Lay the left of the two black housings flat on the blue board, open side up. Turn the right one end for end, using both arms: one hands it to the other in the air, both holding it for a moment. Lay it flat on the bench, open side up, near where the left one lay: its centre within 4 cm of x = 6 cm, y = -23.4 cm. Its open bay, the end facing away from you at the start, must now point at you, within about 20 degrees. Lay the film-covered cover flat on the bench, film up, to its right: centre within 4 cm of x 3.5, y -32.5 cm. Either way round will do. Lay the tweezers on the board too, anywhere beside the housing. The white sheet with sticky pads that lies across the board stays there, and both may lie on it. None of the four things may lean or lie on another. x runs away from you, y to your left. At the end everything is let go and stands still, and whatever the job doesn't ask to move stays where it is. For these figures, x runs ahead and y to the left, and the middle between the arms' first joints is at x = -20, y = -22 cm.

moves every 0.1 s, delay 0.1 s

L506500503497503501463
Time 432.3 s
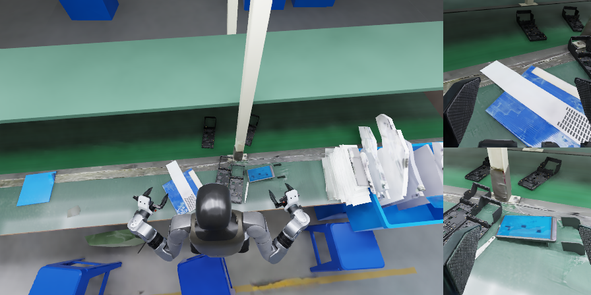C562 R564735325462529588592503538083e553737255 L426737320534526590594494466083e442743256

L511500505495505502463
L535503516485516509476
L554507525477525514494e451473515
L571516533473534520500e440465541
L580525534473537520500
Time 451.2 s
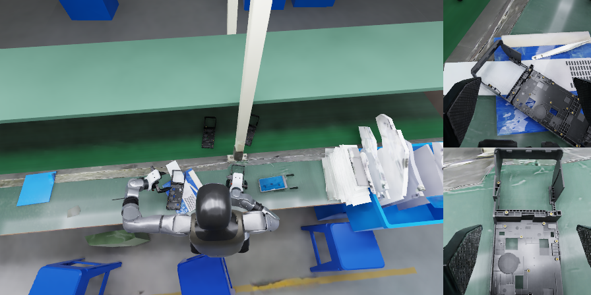C562 R519769345509566574599499489081e555743288 L432750336570562536548498412081e415702281

R501514500
R501521499
R500523499
R499521499
R499515500
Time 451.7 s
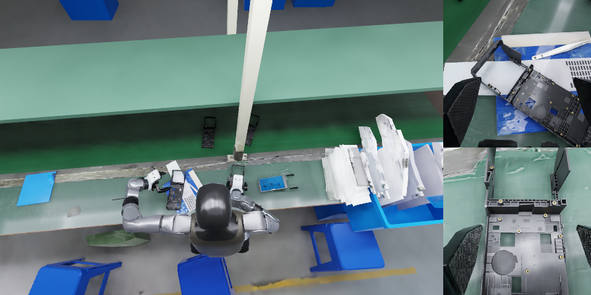C562 R520775345509566574599499488081e554744286 L432750336570562536548498412081e415702281

R499511500e495504494
R499507500e496503495
R501504500
R501501501
hold
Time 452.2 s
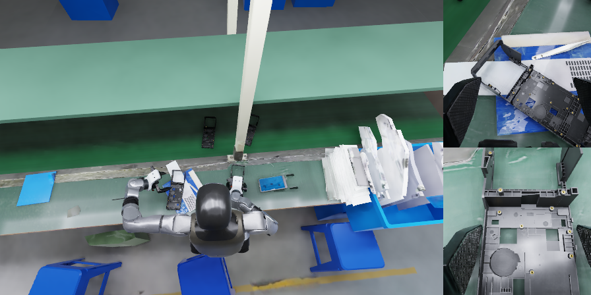C562 R520779345509566574599500488081e553745284 L432750336570562536548498412081e415702281

R501501500499500500477
R501501500499500500477
R500499500499500500484
R500496500500500500483
R499484501500500500484
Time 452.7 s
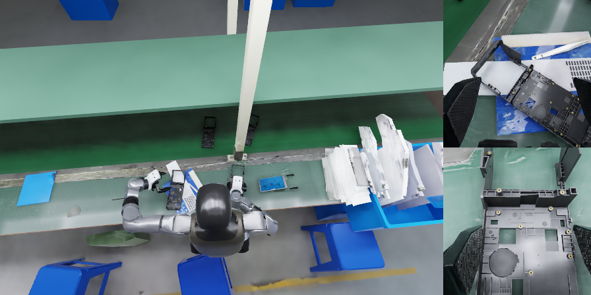C562 R520779345509566574599499488075e553744284 L432750336570562536548498412081e415702281

R499472502
R500472503
R500478502
R501488501
R500493501e498501499
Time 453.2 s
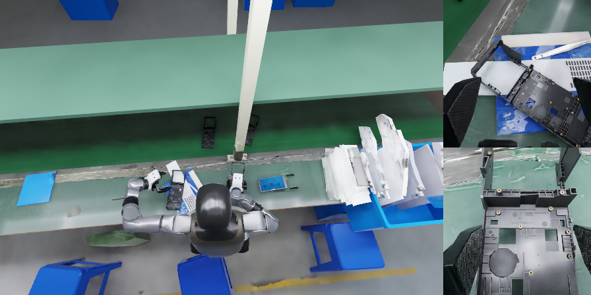C562 R519770346509567574599499488075e554744287 L432750336570562536548498412081e415702281

R501497500e498502497
R501498501
R501498501
R500498501
hold
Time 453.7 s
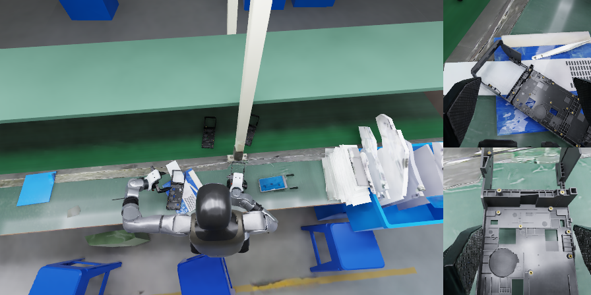C562 R520770345509567574599499488075e553744286 L432750336570562536548498412081e415702281

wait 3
R500499499500497500490
R500499498500494500490
R499499495500481500490 L505500501499501500500
R497499490499469501490 L509500502499502500500
R493498488499460501490 L527501504499507500500
R486496487499456502490 L542502505500511501500
